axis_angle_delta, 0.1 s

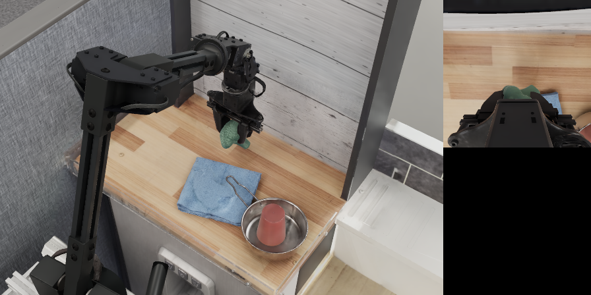R 363 57 62, 2 1 -100, 5 -100 0, 31. Camera -163 -340 771, 51 41 -75, 62 -78 0

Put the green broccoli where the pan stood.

position: 0.7 -0.8 -1.0; rotation: 0.19 0.37 -0.91 1.1; gripper: 0.0
